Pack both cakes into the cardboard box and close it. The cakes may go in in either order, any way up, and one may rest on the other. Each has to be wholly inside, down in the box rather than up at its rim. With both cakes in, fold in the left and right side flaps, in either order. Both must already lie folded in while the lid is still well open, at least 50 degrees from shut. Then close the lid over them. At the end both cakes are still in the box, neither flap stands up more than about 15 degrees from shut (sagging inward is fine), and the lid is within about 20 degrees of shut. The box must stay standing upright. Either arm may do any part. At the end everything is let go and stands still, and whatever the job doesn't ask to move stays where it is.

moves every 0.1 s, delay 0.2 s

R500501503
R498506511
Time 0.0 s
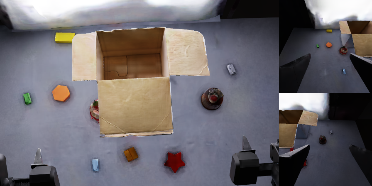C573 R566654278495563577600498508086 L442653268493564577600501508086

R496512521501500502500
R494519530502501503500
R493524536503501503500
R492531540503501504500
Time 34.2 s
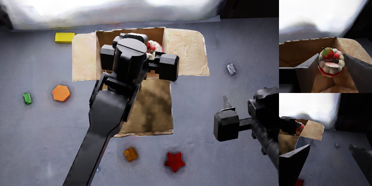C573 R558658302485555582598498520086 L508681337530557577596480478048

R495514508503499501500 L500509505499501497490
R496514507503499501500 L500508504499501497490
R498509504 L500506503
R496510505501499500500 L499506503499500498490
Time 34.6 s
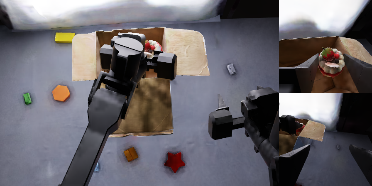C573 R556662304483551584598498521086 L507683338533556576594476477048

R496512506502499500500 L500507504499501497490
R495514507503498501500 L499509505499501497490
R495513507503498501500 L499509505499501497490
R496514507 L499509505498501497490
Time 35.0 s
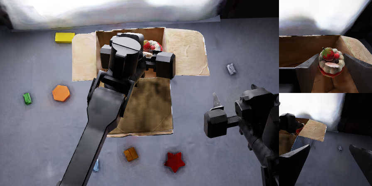C573 R555666306482549585597498522086 L507686339535556575593472477048

R497510505501499500500 L501506503
R497510505502499500500 L501506503499501498490
R496511506503499501500 L500507504
R494513506503498501500 L499509504499501497490
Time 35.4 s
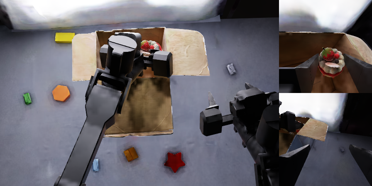C573 R553670309480546586597498524086 L507689341538556573592469476048

R495513506 L499508504499501497490
R496513507503499500500 L500509504499501496490
R497510505 L500506504
R496511505502499501500 L500504502499500499519
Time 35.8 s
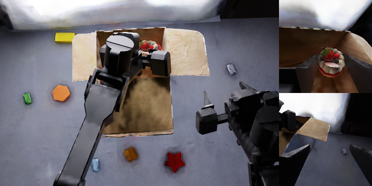C573 R551675311478543588597498526086 L507692342541556572590465475048

R496511506502498501500 L500502501499500500519
R496514507502498501500 L501502500499500500518
R495513506503498500500
R495514506503499500500 L500502501
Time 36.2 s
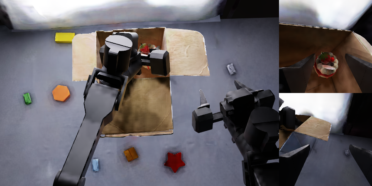C573 R550679313476539589596498527086 L507693343542555572590463476066

R497509504
R497509506501499501500 L500502501
R496509508502499501500
R496512510503499501500
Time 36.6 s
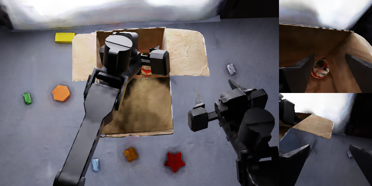C573 R548683315474536590596498529086 L507693343542555572590463476065

R496512509503499501500
R496512509502499500500
R496508511502499500500 L499495498501500502500
R498503513 L499491496502499504500
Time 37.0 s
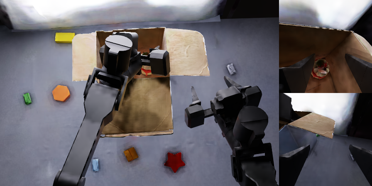C573 R546687318472532590595497530086 L507693343542555572590463476065

R500501514502500501500 L499489495502499504500
R499500513 L500486496502499504500
R500502511 L499488496501499503500
R500501510 L499489497501499503500
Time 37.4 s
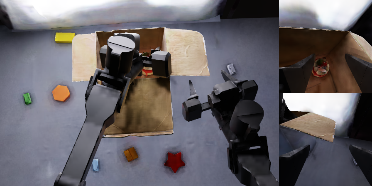C573 R546689323472530591595497531086 L507691342539556573591467476065

R499501508501500500500 L499490498502499502500
R500495505 L500489496502499503521
R500489503 L499487495502498504521
R500484503499500500500 L498484495503498505509
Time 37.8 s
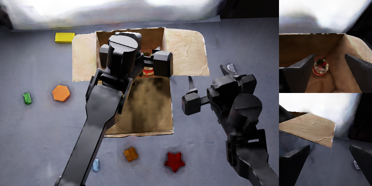C573 R545689327472529591595497531086 L507688340536557574593471477071

R499485503 L499484494503499504500
R499485503 L499485494503499504500
R499491502 L500489497502499503500
R500496501 L500494499
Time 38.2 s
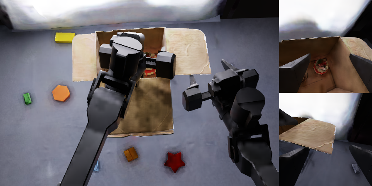C573 R545684328472530591595497531086 L506683338531557576595478478085

L500497500
hold
L500498500
L499498500
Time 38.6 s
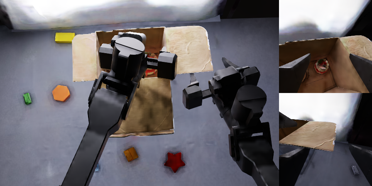C573 R545682329472530591595497531086 L507681338529557577596480478085

L499498500
L500497500
L500497500
L500497500
L501498500
L500497500
L500497500
L500498500
L501498500
L499498500
L500497500
L500497500
L500497500
L500498500
L500498500
R500498501499500500500 L495497497501500502500
R499494501 L490494494502500504500
R500492502499499500500 L488493492503500505500
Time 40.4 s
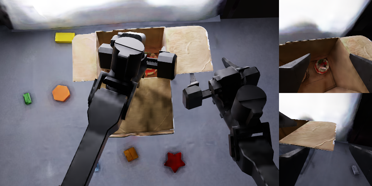C573 R545682329472530591595497531086 L506681338529557577596481478085

R499492502 L488492492503501505500
R499492501 L490494493502501504500
R499493501499499500500 L489494493502500504500
R498493501 L489492492503500504500
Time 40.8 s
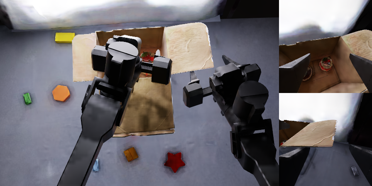C573 R545680329471531590595498532086 L502679335526556579596487477085

R498492500499500499500 L488493492503500505500
R498492500 L487492492503500505500
R498493500498500500500 L489493493503500504500
R497493500 L489495493503500503500
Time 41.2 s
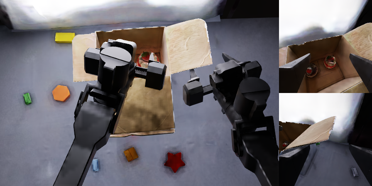C573 R544677329470533590595498532086 L498676332524555580597494476085

R497493500498500499500 L489497493502500502500
R497492501 L486498492502500501500
R497492501 L486497493502500501500
R498494500499500500500 L489497494502500501500
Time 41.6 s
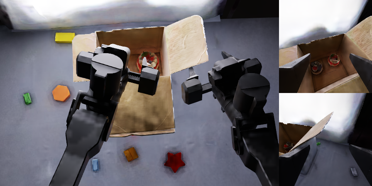C573 R543674330470535589595498533086 L493675329521553582597498476085

R497495500 L490497493502500501500
R494494500498500500500 L488499493
R493494500 L487500492502499500500
R494495500498500499500 L486500493
